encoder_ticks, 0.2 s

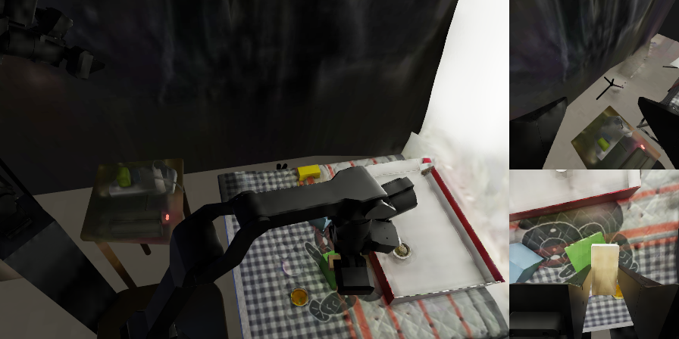R joints -31 118 103 -70 2 24, 356 -468 100, 6 -8 -100, -81 -58 0, 25. L joints 0 69 75 -45 -1 -1, 350 253 292, 77 2 -63, 2 -100 0, 86. Camera -3 -510 769, 51 38 -77, 60 -80 0
1699,3390,3217,1256,2073,2316,25,2049,2838,2900,1538,2037,2041,86

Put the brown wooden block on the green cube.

1722,3421,3231,1272,2075,2340,14,2049,2838,2900,1538,2037,2041,86
